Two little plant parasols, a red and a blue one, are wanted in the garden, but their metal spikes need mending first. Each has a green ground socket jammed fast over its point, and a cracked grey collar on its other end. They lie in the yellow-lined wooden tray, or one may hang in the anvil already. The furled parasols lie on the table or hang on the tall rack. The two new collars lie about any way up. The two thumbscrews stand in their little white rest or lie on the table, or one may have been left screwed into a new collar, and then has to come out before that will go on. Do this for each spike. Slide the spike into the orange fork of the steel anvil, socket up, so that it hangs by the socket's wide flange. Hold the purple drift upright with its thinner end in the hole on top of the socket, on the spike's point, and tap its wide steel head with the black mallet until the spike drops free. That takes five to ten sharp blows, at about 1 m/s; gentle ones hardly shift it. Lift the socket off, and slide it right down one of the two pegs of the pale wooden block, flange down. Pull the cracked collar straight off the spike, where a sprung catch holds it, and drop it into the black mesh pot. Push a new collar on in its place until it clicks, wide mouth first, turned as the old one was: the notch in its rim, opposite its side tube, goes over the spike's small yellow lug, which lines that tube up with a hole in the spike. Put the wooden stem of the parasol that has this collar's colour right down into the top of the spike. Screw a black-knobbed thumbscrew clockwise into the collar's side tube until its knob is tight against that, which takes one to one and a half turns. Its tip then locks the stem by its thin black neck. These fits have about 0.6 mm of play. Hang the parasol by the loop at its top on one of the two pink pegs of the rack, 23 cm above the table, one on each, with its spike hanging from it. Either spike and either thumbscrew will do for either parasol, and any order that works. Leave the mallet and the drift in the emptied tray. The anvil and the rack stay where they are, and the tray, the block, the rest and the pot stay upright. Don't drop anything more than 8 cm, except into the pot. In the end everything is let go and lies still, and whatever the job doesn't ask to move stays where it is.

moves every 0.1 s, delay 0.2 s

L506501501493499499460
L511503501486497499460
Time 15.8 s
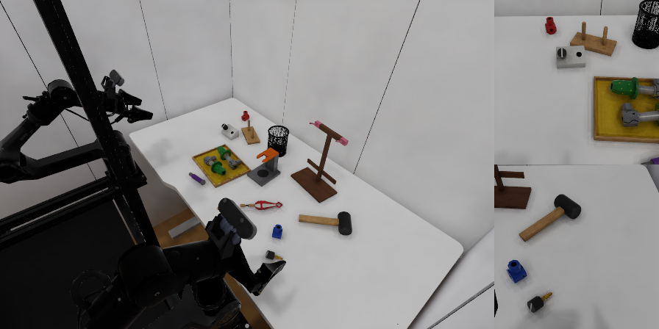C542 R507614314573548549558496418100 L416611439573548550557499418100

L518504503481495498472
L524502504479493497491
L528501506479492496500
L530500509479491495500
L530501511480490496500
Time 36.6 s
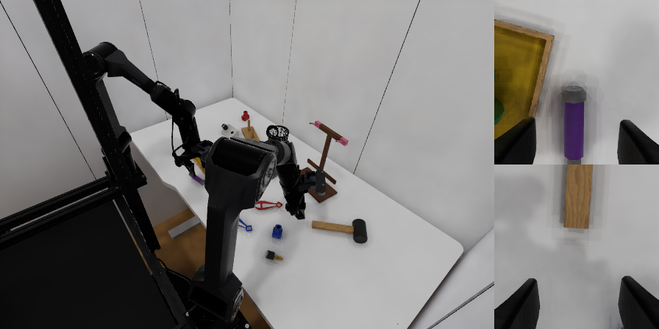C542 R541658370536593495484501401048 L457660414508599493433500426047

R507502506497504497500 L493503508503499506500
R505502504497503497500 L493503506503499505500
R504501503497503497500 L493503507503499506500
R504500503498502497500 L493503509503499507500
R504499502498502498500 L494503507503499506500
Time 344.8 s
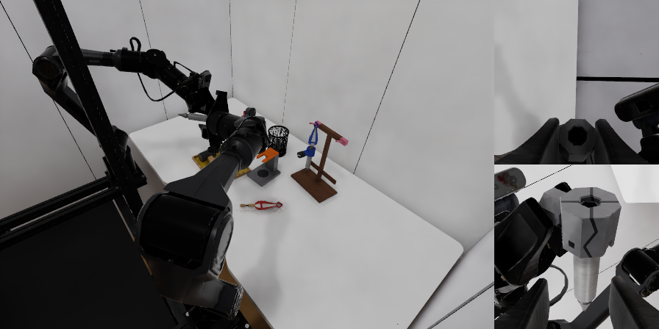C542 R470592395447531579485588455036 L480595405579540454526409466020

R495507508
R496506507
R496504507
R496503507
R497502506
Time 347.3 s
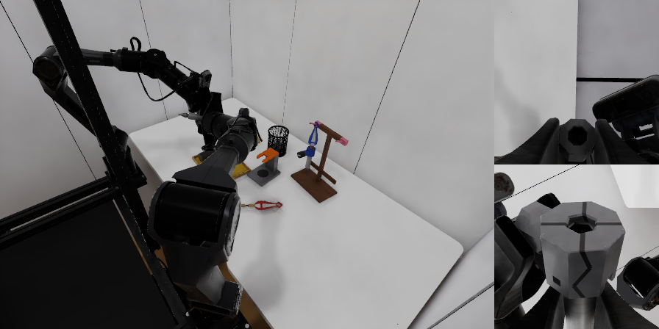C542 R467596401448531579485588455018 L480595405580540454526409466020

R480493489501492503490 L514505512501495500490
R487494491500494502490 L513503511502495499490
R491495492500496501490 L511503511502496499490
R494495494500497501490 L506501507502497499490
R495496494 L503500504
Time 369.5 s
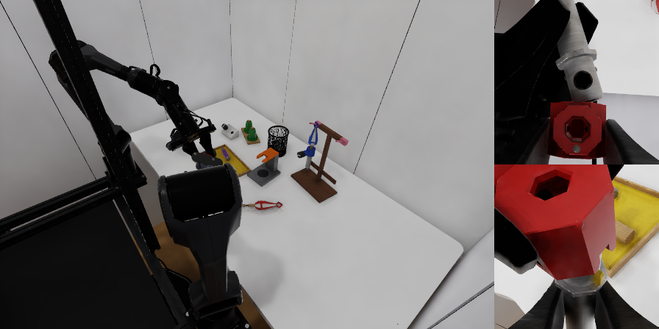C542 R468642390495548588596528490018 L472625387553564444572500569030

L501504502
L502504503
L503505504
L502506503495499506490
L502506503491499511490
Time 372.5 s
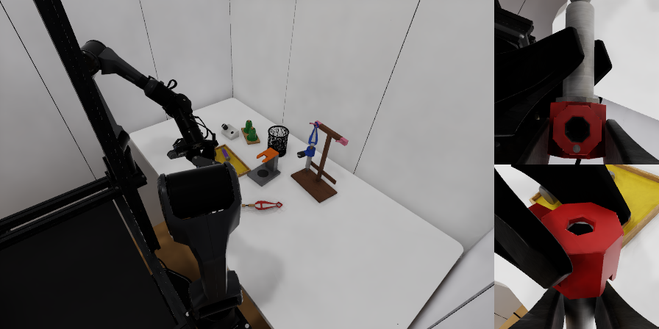C542 R468646388495552585596527490018 L472634387546556431565532569030

R500489506505501500490 L500500500
R500489506505501501490 L499502500
R499492504 L498506499
R499493503 L497506498
R499493503 L498506498
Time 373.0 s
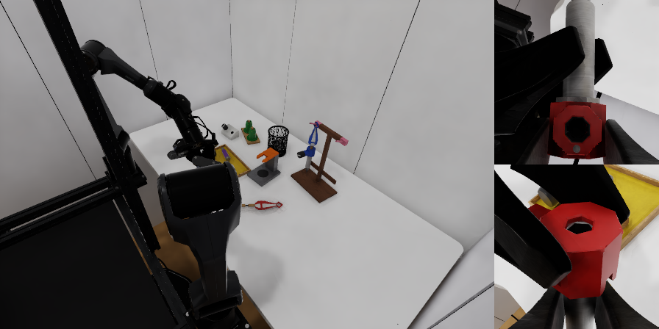C542 R468645388496551586596526490018 L472634387547555431565531569030

R498493503 L498507498499501503524
R499494503 L497507498499501503524
R499495503 L497507498500501502519
R500504499 L495506495499503502500
R500504499 L494505493499504503500
R500504499 L494505493499503503500
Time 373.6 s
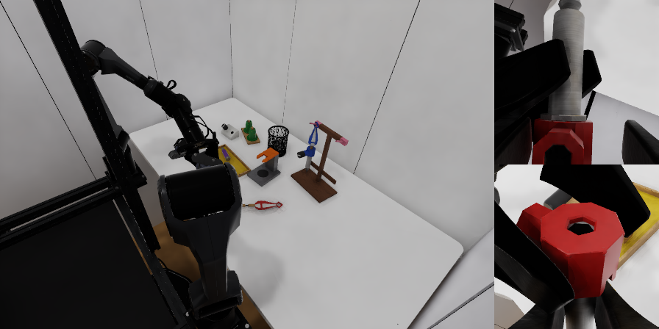C542 R468642390495548588596528490018 L473634388549555433564530571052

R500504499 L494505493499503503500
R501515493496499498490 L491501498499504502500
R501526488494498497490 L487498502499504503500
R501528487494498497490 L482491507502509501500
R501532483492499497490 L477486511505514498500
R503538479489500498490 L483489506508518495500
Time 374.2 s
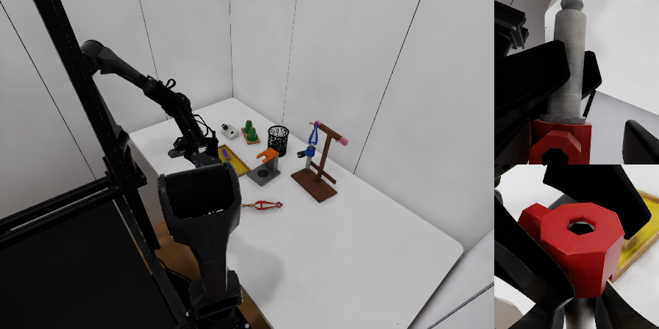C542 R467641391495544590596527492018 L472633389549555432564531571052

R505545475486500498490 L490493499509519494500
R504550473484499498490 L498494495510519492500
R503553471483498497490 L501497494511519491500
R501553469483497497490 L502499493511519491500
R501554468483497497490 L502500494511519492500
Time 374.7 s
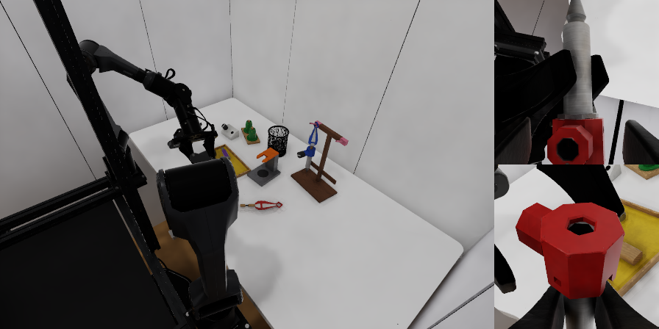C542 R467640392495537593596528494018 L468630391538560430580518558053

R502552468483498497490 L503500495511519492500
R503551469483498497490 L503501496511520492500
R504547471483498497490 L504502497512519492500
R505544473483499496490 L505502498512519491500
R505542474483499496490 L508503500513518491500
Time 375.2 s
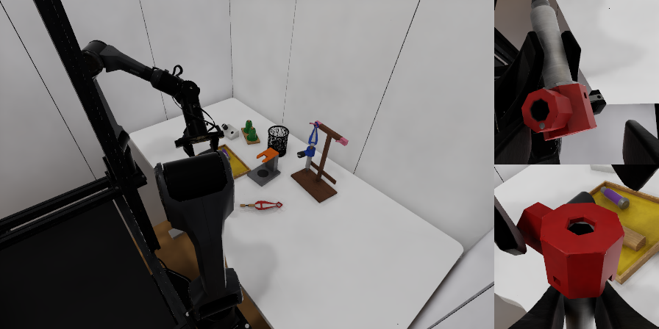C542 R466644389493537593595530496018 L470630388528567432593500537053

R505541475483498495490 L510504502513517490500
R504541475483498495490 L512506504513517490500
R504540476483498495490 L514507506514516490500
R503535478485498496490 L516507508514516489500
R502526483488498497490 L516507509514516489500
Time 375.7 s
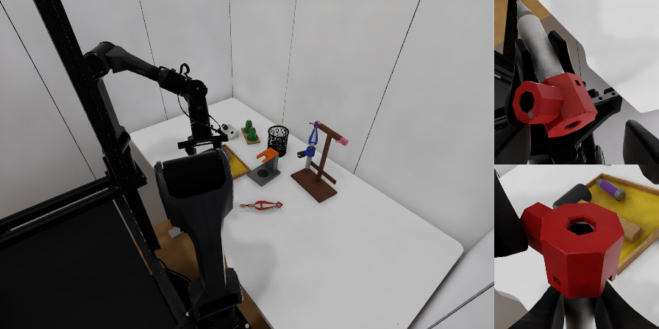C542 R466647387493540591595530494018 L472631386518575436598486511053

R502516490493499498490 L515508506514517490500
R502508496497500499490 L514508504514517490500
R502503499 L515508504513517491500
L515509504513517491500
L516510505513517491500
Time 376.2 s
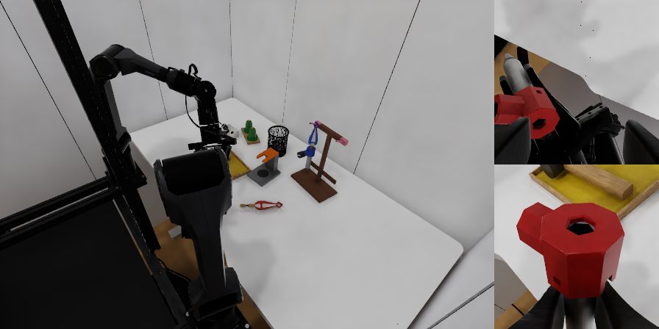C542 R466655382492550586597525494018 L477635388515583446595473485053

L516510505513517491500
L517511505513517491500
L517511504513517492500
L517512504513517492500
L517513504513517492500
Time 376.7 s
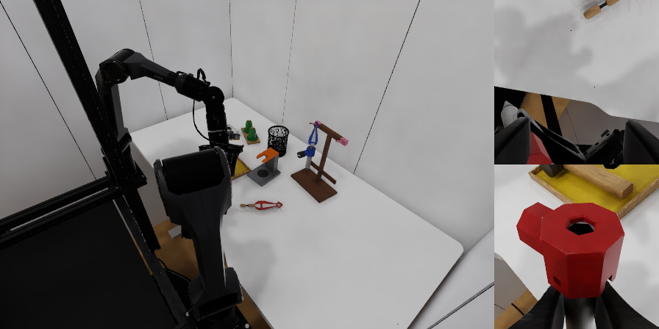C542 R466655382492550586597525494018 L483640388513589457585468458053

L518514504513518492500
L518515504513518493500
L518515503513518493500
L518515503512518493500
L519515503512518493500
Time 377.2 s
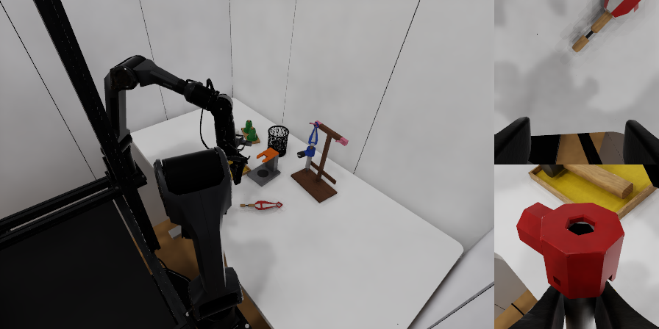C542 R466655382492550586597525494018 L488646388511594469568470433053

L519515502512518493500
L519515501512518493500
L520514501512518493500
L521512501512518492500
L521511501512518492500
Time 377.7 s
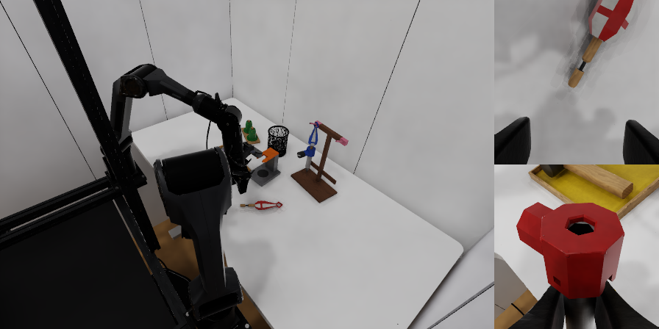C542 R466655382492550586597525494018 L494654388512597481547478415053

L522509499512518492500
L521507499511516492500
L517504500509512493500
L516501500507510494500
L515499500506509494500
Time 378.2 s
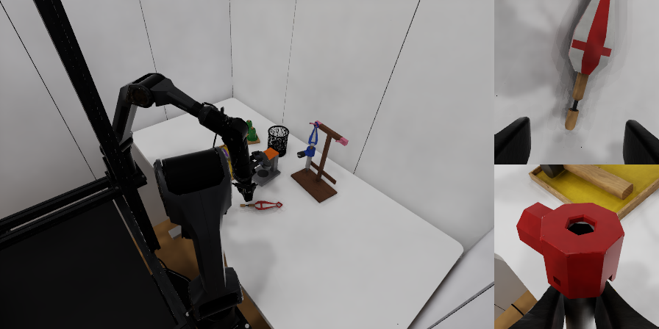C542 R466655382492550586597525494018 L500659387516598492524488404053

L515498499506508494500
L514498499506508495500
L513498499505506495500
L512498500504506496500
L512498500504506496500
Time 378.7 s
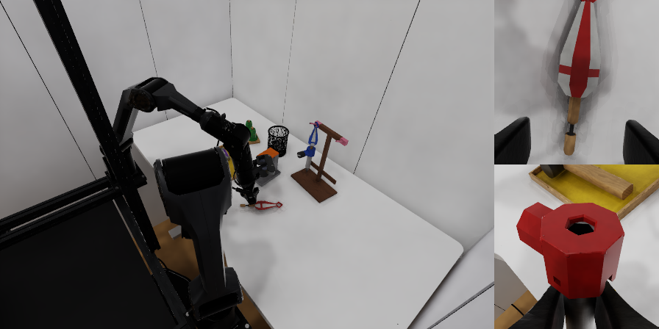C542 R466655382492550586597525494018 L504661385521598497512494401053

L510497500503504496500
L507497501502503497500
L506497502501501497500
L506497502
L505497502
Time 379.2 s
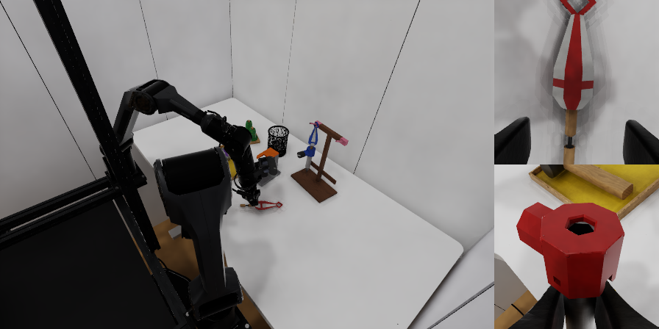C542 R466655382492550586597525494018 L506661385523597499506497400053

L504497503
L504497502
L503497501
L502498501
L502498501
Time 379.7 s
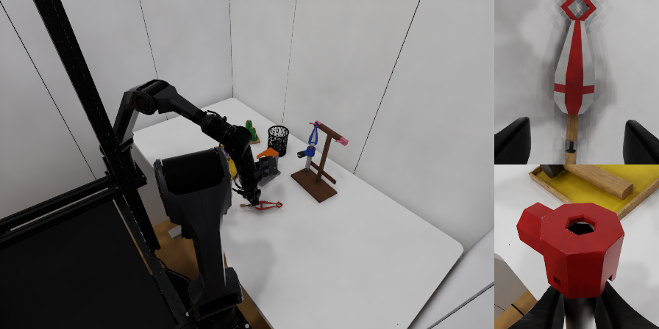C542 R466655382492550586597525494018 L507661385524597499506498400053

L501498501
L501499501
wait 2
L504509502500501501500
L507517504
L508523504
L506521503
L504518502
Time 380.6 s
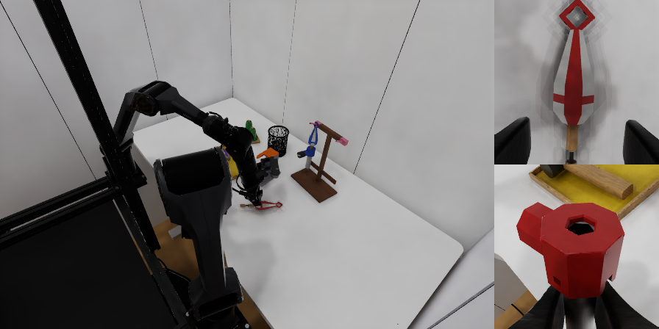C542 R466655382492550586597525494018 L509663385525597499504498400053

L503515501
L503513500
L502513500
L502512500
L502512500
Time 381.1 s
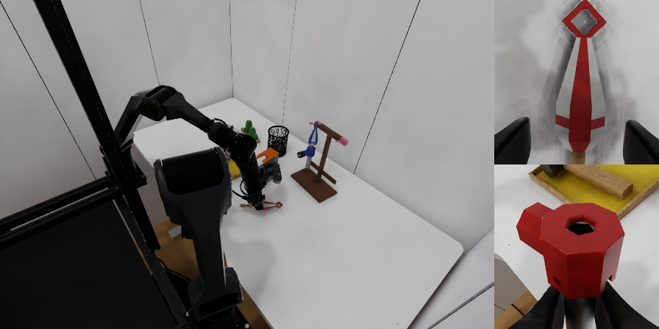C542 R466655382492550586597525494018 L511669386524597499505498400053

L502512501
L501510501
L500507501
L499505500
L499504500
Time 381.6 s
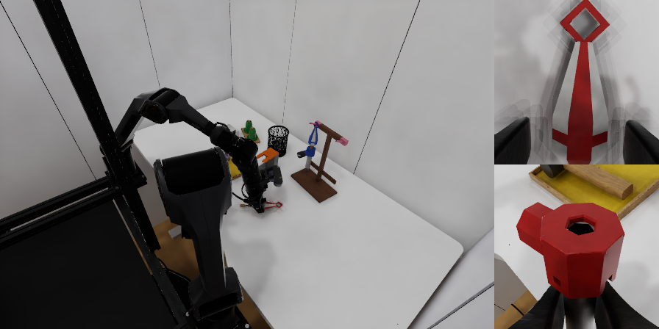C542 R466655382492550586597525494018 L511672386524597499505498400053

L499504500
L499503500
L499502500
hold
hold
